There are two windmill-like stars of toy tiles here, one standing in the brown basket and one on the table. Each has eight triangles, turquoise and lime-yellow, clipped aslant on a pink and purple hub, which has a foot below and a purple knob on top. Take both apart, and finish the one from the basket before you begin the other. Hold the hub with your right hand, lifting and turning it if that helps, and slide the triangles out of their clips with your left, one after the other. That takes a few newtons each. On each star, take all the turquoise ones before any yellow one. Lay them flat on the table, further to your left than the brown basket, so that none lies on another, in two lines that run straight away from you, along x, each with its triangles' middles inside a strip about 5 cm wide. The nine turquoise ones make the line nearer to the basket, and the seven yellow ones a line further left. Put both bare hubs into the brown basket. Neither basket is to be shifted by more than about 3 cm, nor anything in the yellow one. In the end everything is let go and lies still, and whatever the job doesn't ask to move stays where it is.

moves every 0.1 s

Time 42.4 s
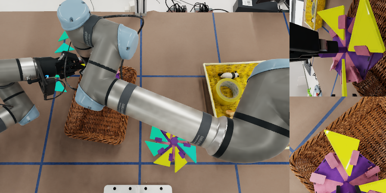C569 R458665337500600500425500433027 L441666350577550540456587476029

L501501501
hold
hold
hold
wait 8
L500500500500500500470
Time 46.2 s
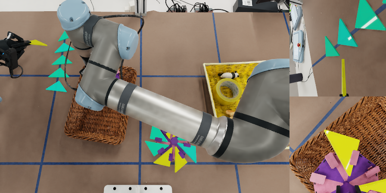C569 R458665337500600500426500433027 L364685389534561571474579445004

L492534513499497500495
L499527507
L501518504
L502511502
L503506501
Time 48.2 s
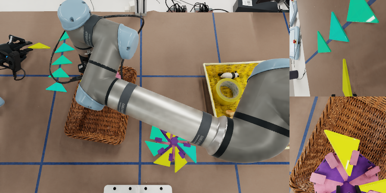C569 R458666337500600500402500478027 L361692389533562571475579443029

R499499500500579500490 L516465458502508499500
R499499500500579501490 L542461451503514498500
R499499500500578501490 L564459446503519497500
R499499500500566501490 L582458442503523497500
R500500499500554500490 L592457440504525496500
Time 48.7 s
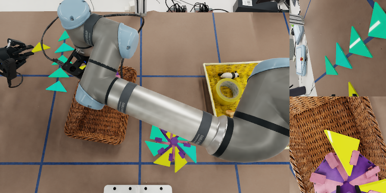C569 R458665337500600500416500555027 L375680375544559568469581450029

R501501500500536500490 L599456437504527496500
R501501500500522500490 L604455435504529496500
R502501500500512500490 L604455435504529496500
R502501500500506500490 L604455436504529496500
R502501500 L601460441504527496500
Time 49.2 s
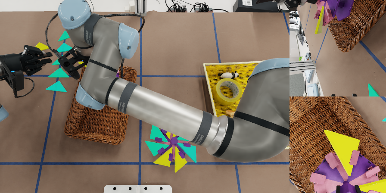C569 R458665337500600500432500574027 L406667356565554554460584464029

R501501500 L598464446504526496500
L590481465503520497500
L584495482503515497500
L570508497502509498500
L558516508501505499500
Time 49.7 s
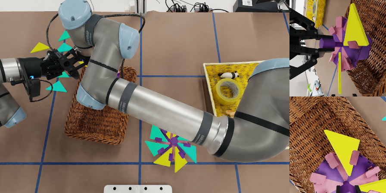C569 R458665337500600500433500574027 L432662347576550542457586475029

L542517510
L530514510
L519510507
L511506505
L505503503
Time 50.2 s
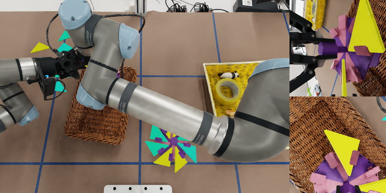C569 R458665337500600500433500574027 L441665349576550541456587475029

L502502502
hold
hold
hold
hold
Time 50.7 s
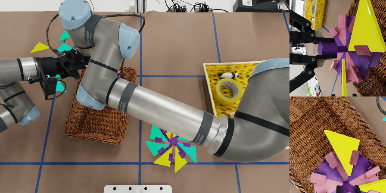C569 R458665337500600500433500574027 L441666350576550541456587476029

hold
L500500499500500500470
L500500499500500500470
L500500499500500500470
hold
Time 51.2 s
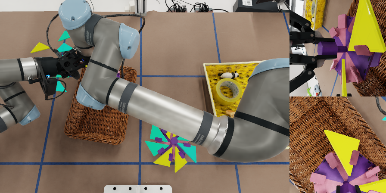C569 R458665337500600500433500574027 L441666350576550541456587476014

L499500499500500500486
L499500499500500500495
L494497498500500500495
L490495496500500500495
L475486493
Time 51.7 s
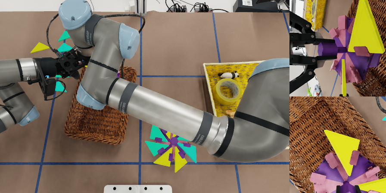C569 R458665337500600500433500574027 L441665349577550541456587476004

L461478490
L442471491
L429465491500498500495
L419474502499495501495
L412484511498491502495
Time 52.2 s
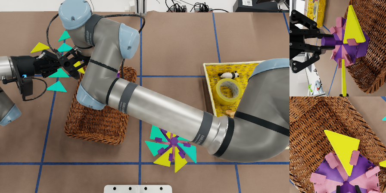C569 R458665337500600500433500574027 L424658347576550542456586475004

L405499526497486504495
L399512537496482505495
L397527544496479505495
L396538547496478505495
L399549548496478505495
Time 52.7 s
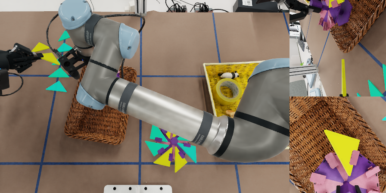C569 R458665337500600500433500574027 L394663357565555552458583464004

L401558547496478505495
L408563545496480505495
L413565543497481505495
L431559536497485504495
L448553529498488503495
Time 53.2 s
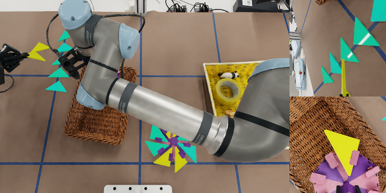C569 R458665337500600500433500574027 L368682369550561561462579453004

L468545521499492502495
L483539515500495501495
L493531510
L499524507
L501516504
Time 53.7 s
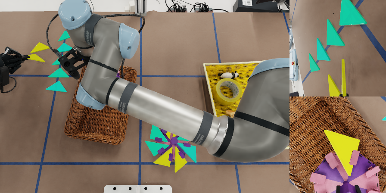C569 R458665337500600500433500574027 L362693374546562564463579450004

L501509503
L501505502
L501502502
hold
hold
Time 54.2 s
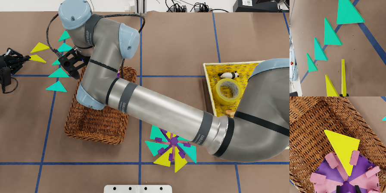C569 R458665337500600500433500574027 L362694374546562564463579450004

hold
R500500500500507500490 L501500500500500500525
R500500500500514500490 L500499500500500500525
R500500500500532500490 L497496496500500500525
R500500500500548500490 L494492492500500500525
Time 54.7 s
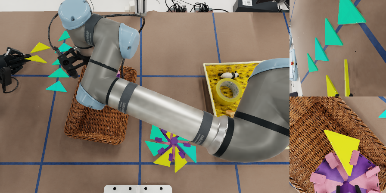C569 R458665337500600500442500582027 L362694374546561564463579451023

R501501500500562500490 L489485483500500500512
R501501500500571500490 L484478476
R501501500500577500490 L496471472500502499500
R502502500499579500490 L509467469501505499500
R503503500499579500490 L538462466502509498500
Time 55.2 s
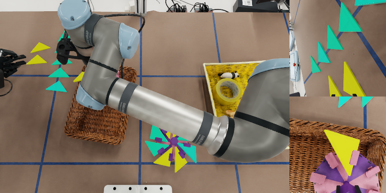C569 R457665337500600500503500600027 L361689368547561563463579451029

R503503500499578500490 L563459465503513497500
R503502500500566500490 L583457463503516496500
R502502500500555500490 L597456461504518496500
R502502500500537499490 L603455461504519495500
R502502500500523499490 L606454460504520495500
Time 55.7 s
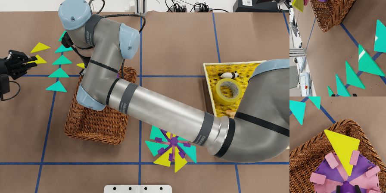C569 R458665337500600500569500573027 L386675357560557557460582460029

R502503500500512499490 L608454460504520495500
R502502500500506500490 L608454460504520495500
R502502500 L604459464504519496500
R501501500 L601464469504518496500
L592480483503514497500
